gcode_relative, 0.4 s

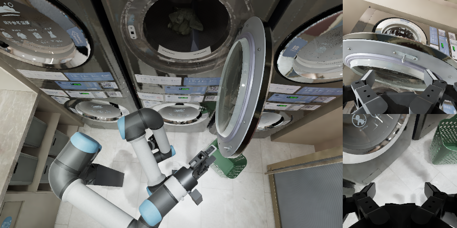R 295 -143 636, 38 -37 -85, -68 -73 1, 85. L 68 -399 1516, 71 -70 -1, -19 -19 -96, 85. Camera -64 -263 2198, 37 3 -93, 8 -100 0

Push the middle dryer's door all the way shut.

T1 G91 G1 X0.0 Y0.0 Z0.0 A0.0 B0.0 C0.0 S85.0
T2 G91 G1 X-32.9 Y-29.9 Z-27.7 A5.5 B-5.8 C-0.7 S85.0
